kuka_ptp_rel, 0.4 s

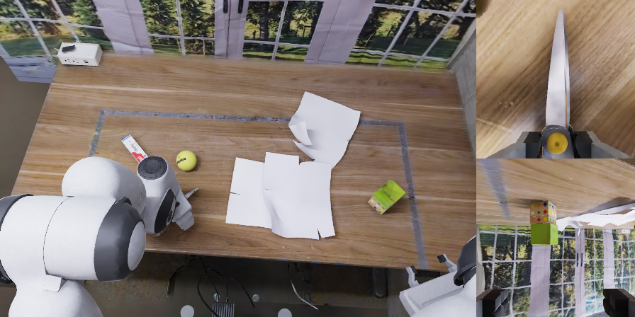R joints -34 27 -39 -154 90 74 50, 273 -479 140, 93 37 0, -37 93 0, 76. L joints -2 21 -3 -148 3 169 85, 428 212 29, 0 -1 -100, -73 -68 1, 24. Camera 68 -6 1128, 44 2 -90, 6 -100 0

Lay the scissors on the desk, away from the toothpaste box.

R: GRIP(77.6)
L: PTP_REL {A1 -0.22, A2 0.07, A3 0.12, A4 0.29, A5 -0.21, A6 -0.66, A7 0.01}
L: GRIP(56.8)
